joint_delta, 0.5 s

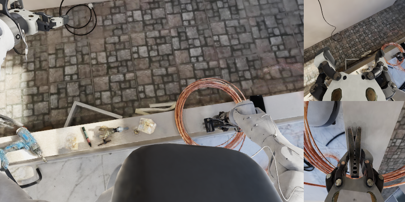R joints -38 -53 -1 -44 -98 -43 -13, 364 -311 25, -5 25 -97, 98 20 1, 34. L joints 32 -33 -73 -101 22 6 -75, 558 342 651, 78 -21 -59, -27 -96 -1, 120. Camera 176 25 1194, 24 1 -97, 5 -100 0

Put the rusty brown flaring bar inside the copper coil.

R513473442546531524478466
